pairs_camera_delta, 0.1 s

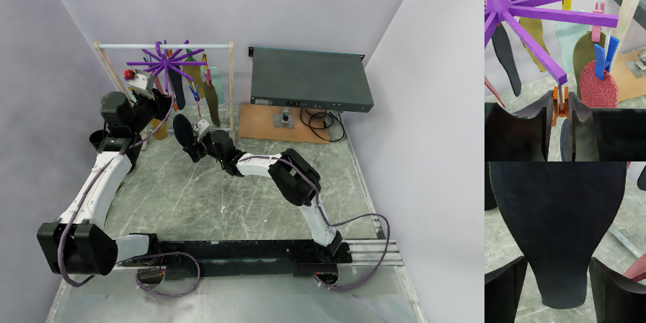R -208 -76 880, -84 -40 36, 53 -72 44, 63. L -236 -206 707, 40 -77 50, 92 34 -21, 14. Camera 856, 2 -52 -85

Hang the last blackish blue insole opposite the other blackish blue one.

R: position x=+0 y=-30 z=-45 rotation rx=+1.4 ry=-1.2 rz=+0.8 grip=-40 | L: position x=+0 y=+0 z=+0 grip=-14
